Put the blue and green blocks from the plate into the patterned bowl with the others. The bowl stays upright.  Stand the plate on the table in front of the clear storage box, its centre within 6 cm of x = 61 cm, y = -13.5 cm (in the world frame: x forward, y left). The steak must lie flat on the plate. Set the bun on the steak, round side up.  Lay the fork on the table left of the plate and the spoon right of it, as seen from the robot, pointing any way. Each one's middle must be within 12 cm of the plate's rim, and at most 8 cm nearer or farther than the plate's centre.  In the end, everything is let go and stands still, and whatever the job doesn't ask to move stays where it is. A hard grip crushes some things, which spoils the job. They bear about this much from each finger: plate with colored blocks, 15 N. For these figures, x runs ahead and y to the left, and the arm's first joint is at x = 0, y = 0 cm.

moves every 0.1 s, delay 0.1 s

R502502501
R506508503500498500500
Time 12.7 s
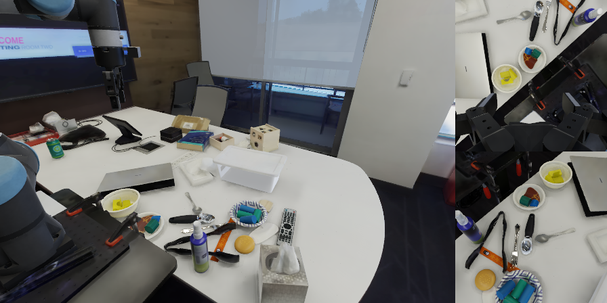C527 R418545411497600497526498403085

R513518507500495500500
R520531510500492500500
R527545513500489500500
R533558515500486500500
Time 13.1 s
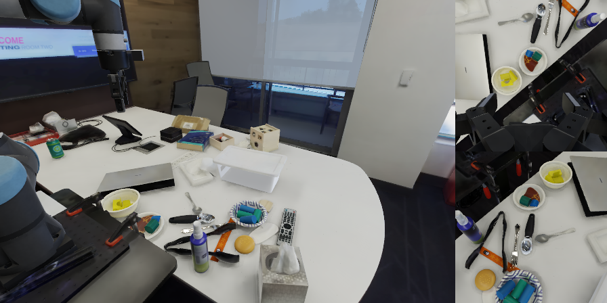C527 R421548413498600498530498404085

R537571516501483501500
R539582515501481501500
R538592513501479501500
R535601510501477500500
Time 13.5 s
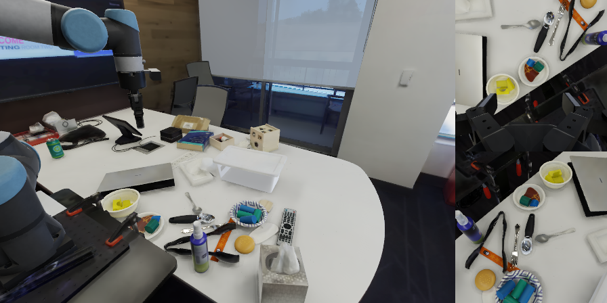C527 R430563417498600498542499409085

R529607505501475500500
R522610500501474500500
R514611494501473500500
R506609489501472500500
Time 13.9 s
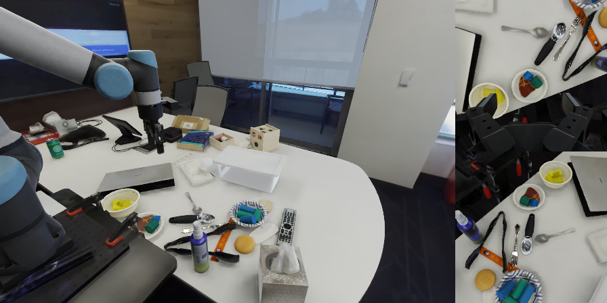C527 R438588419499600499560500420085

R497605484501472500500
R489598480500472500500
R482590477500473500500
R476581474500474500500
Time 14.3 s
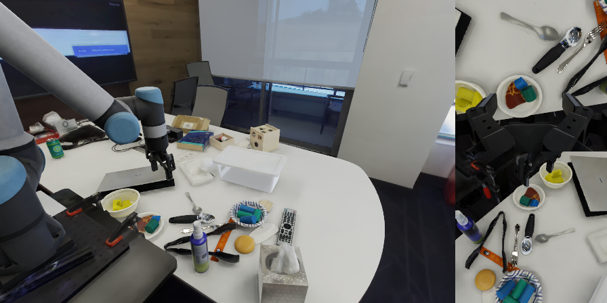C527 R439613417500600500577500436085

R472571473500475500500
R470561473500477500500
R470550474500479501500
R471541476500482501500
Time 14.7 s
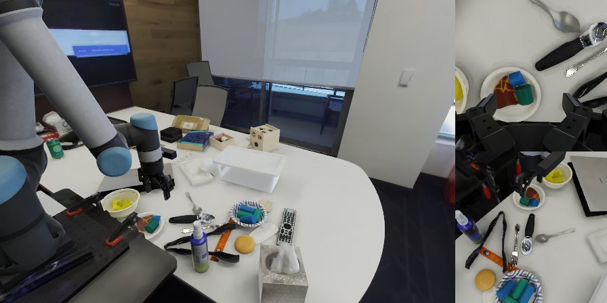C527 R434631411500600500588500453085

R474532479500484501500
R478524483500488500500
R483516487500491500500
R488510491500494500500
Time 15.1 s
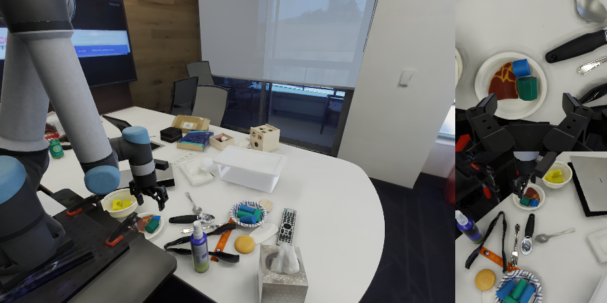C527 R428639406500600500594500466085

R492506494500497501500
R494504496
R496502498
R497502498
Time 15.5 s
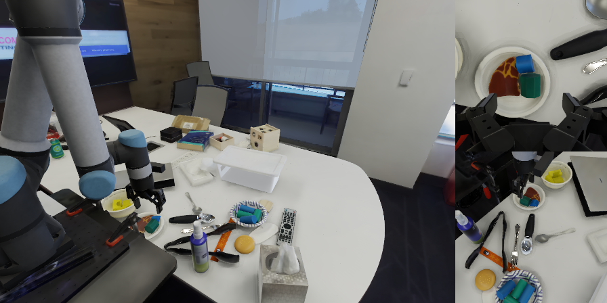C527 R426641405501600500595500470085

R497501499
R498501499
hold
hold
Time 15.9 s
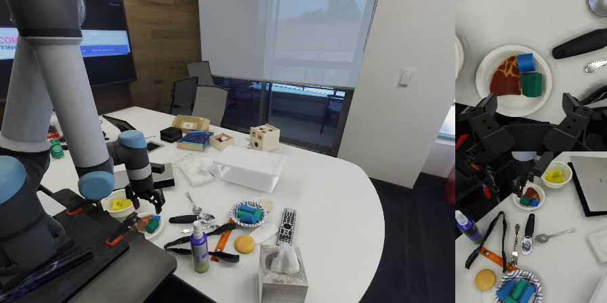C527 R426641404500600500595500470085

hold
hold
R501506500500500500469
R502511499500500499469
R502516499500500499469
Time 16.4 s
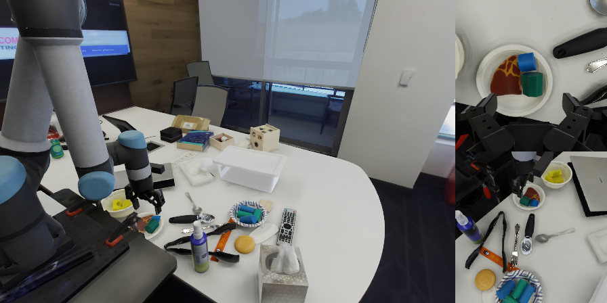C527 R425642404499600500595501470085

R503518499
R503519499500500499482
R503518499
R504517499
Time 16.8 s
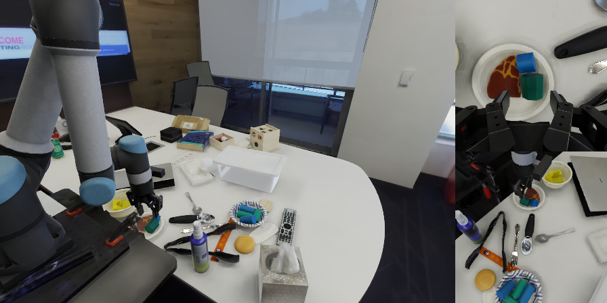C527 R425646404500600500595500469054

R504513499
R503512499
R503511499
R503511500
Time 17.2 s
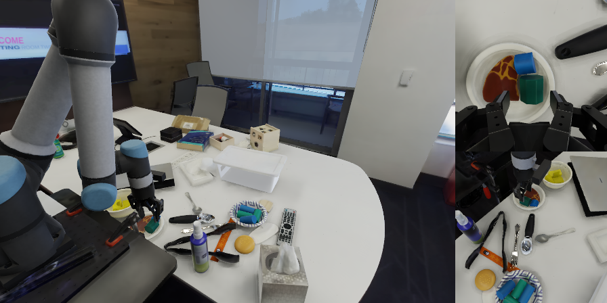C527 R426650404500600500595500469054

R502510500
R502509500
R502509500
R502508500
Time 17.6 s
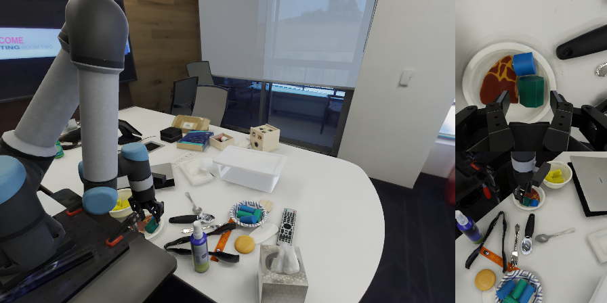C527 R426652404500600500595500469054

R502507500
R503506500
R503506500
R503505500
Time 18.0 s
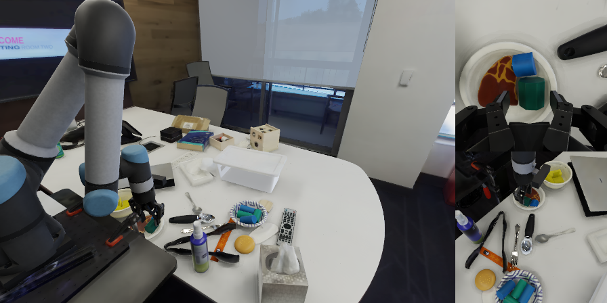C527 R426654404500600500595500469054

R502505500
R502504500
R502504500
R502504500
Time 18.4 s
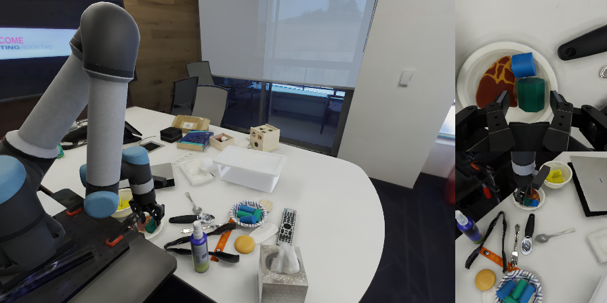C527 R426655404500600500595500469054

R502504500
R502504500
R502504501
R503504501
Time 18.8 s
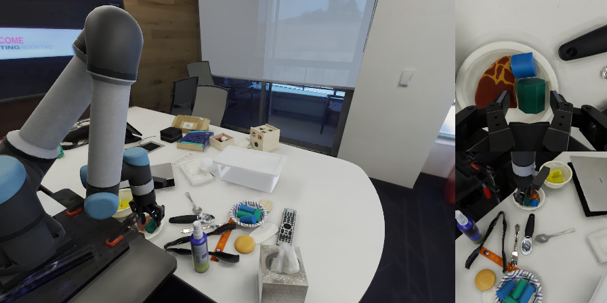C527 R426656404500600500595500469054

R503504501
R502503500
R502502500
R502502500
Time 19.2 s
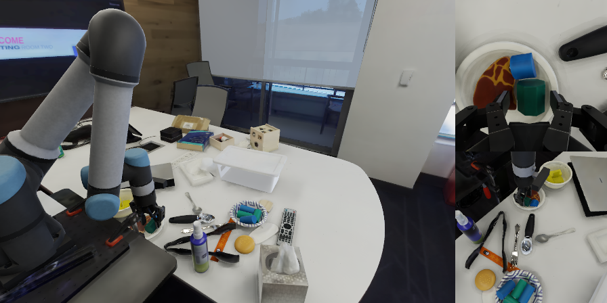C527 R426657404500600500595500469054

R502501500
R502500500
hold
hold
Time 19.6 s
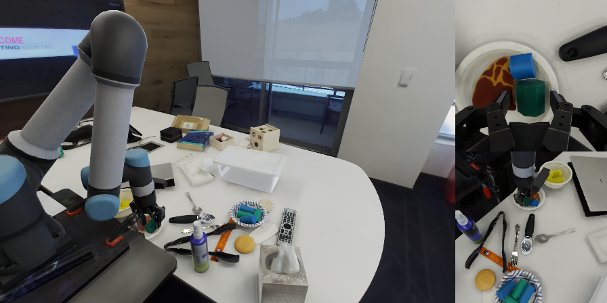C527 R426657404500600500595500469054

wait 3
R500500501500500500460
R500500501500500500460
R500500501500500500460
hold
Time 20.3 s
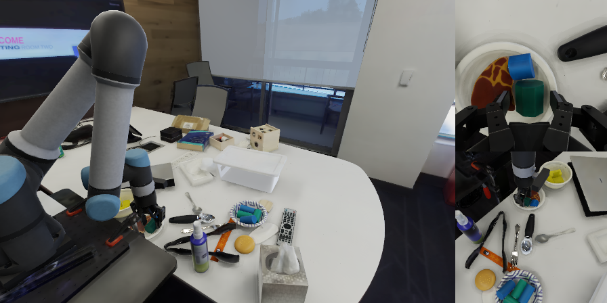C527 R426657404500600500595500469047

R500500500500500501460
R499500500500500501465
R499500500500500500465
R499500500500500500465
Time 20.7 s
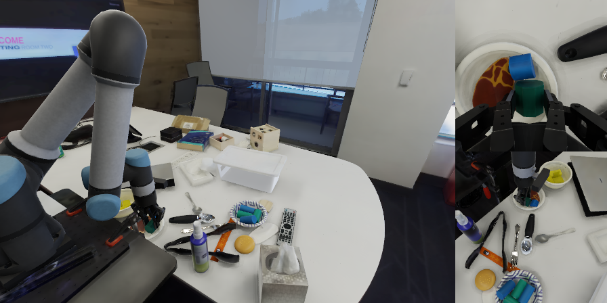C527 R426657404500600500595500469035

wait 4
R499489500
R500478500
R510469502500508500490
R520462505500516500490
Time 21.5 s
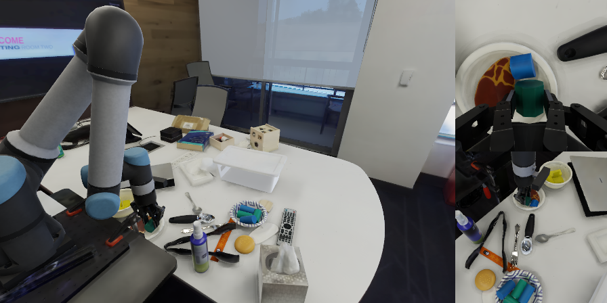C527 R426655404500600500595500469035

R529460507500524500490
R536458509500530500490
R530467507500524500490
R522477505500517500490
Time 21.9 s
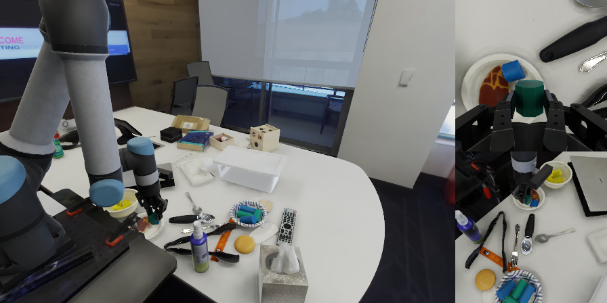C527 R432646405500600500589500454035

R513486503500510500490
R508492501500505500490
R505496500
R504498500
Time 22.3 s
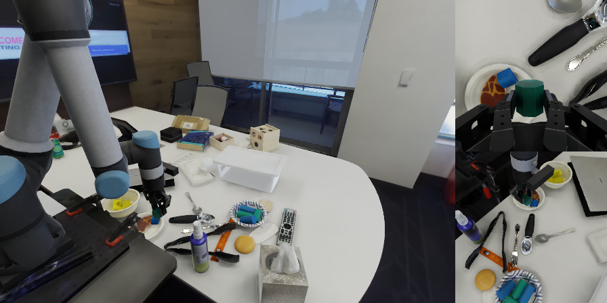C527 R435642406500600500583500445035

R503499500
R502499500
hold
hold
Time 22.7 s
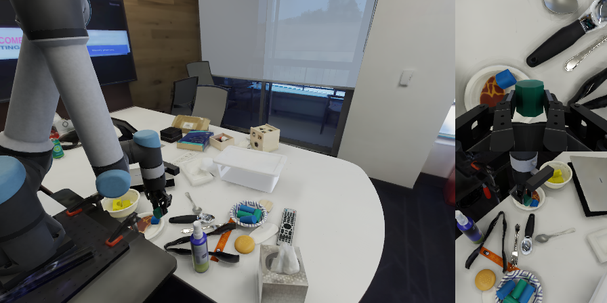C527 R436642406500600500583500444035

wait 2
R501501501500501500490
R508502504500504500490
R518503507500509500490
R530505512500514500490
R542506517500520500490
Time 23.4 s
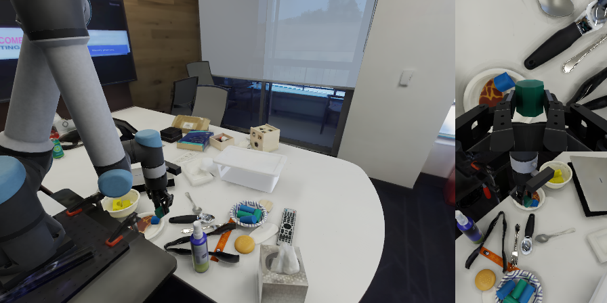C527 R438642407500600500581500441035

R554507521500526500490
R564507525500532500490
R573507527500536500490
R580507529500540501490
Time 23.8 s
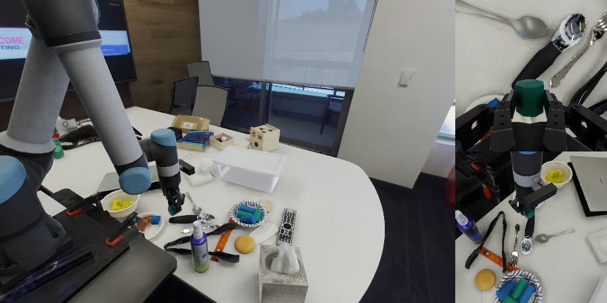C527 R451643412501600500567500426035

R586506530500542501490
R589504531500544501490
R590502531500545501490
R589501530500546501490
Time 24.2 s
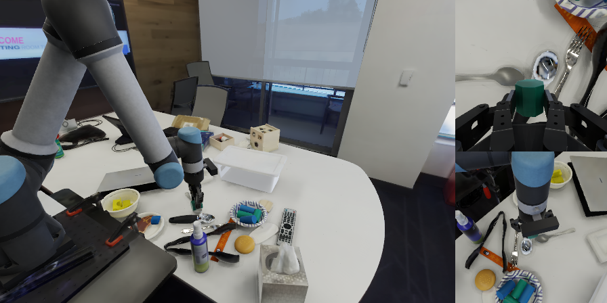C527 R471644419500600500539500408035

R587499528500545500490
R583498526500544500490
R577497523500542500490
R570496521500538501490
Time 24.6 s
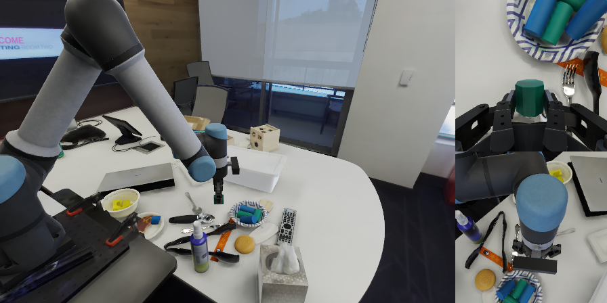C527 R493643426501600500502500400035

R562496518500534501490
R553496515500530501490
R542497511500524501490
R530498508500518501490
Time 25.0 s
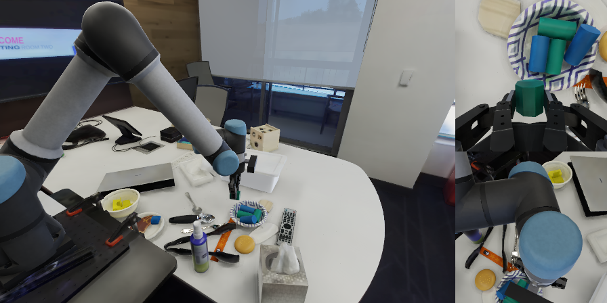C527 R509642430500600500472500404035

R518500505500511501490
R509502502500506501490
R504503501499503501490
R501503500
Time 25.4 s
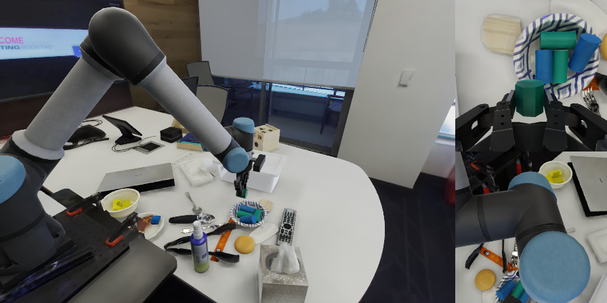C527 R515641432500600500462501408035

R500503500
R499503500
R499503500
R499502500
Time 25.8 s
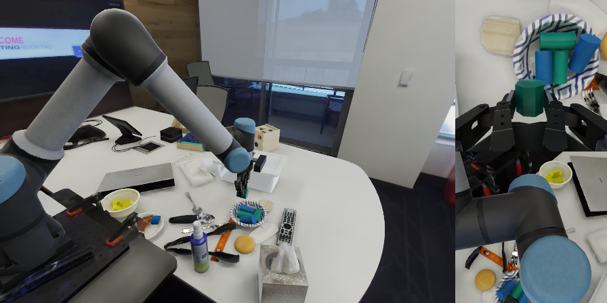C527 R515641432500600500461500408035

hold
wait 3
R504502498
R509504496501498499490
R514507493
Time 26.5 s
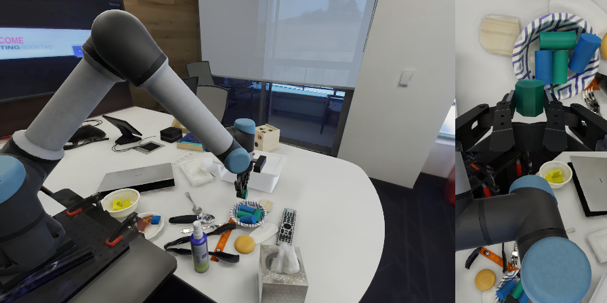C527 R515642432499600499461499408035

R518508491501497499490
R521509490500497500490
R522509489500497500490
R522510489500497500490
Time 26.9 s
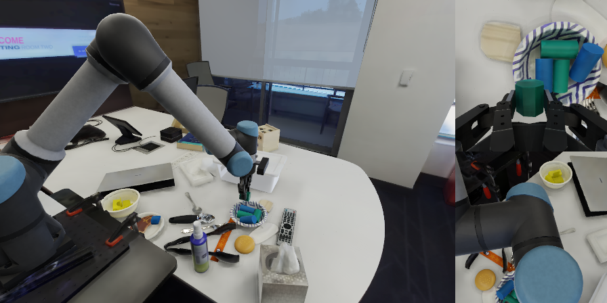C527 R518644430500600500463500407035

R522510488500497500490
R518508490
R513511492
R508515495
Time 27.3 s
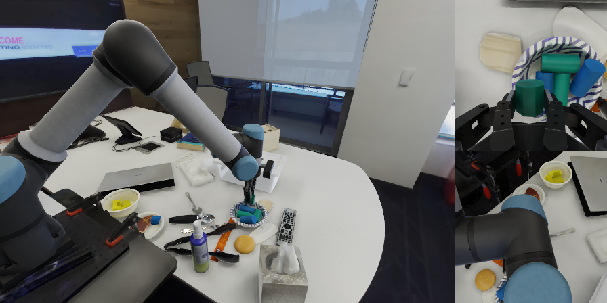C527 R523646428500600500466500406035

R505513496
R503512497
R503510497
R502508498
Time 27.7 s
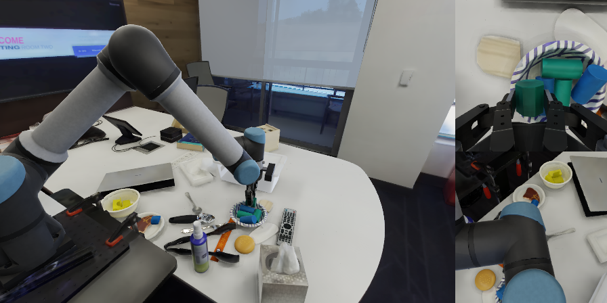C527 R524649427500600500466500406035

R502506498
R502504498500500500514
R502503498500500500513
R502502498500500500513
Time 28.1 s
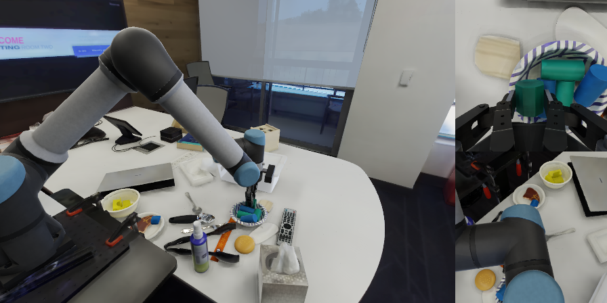C527 R524651427500600500466500406035

R502501498500500500513
R502499498500501500511
R502498498
R502490498
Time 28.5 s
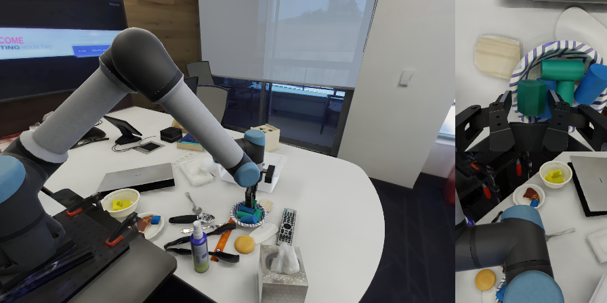C527 R524651427500600500467500406048

R501483498
R497478497500492500500
R492475497500484500500
R487474496500476500500
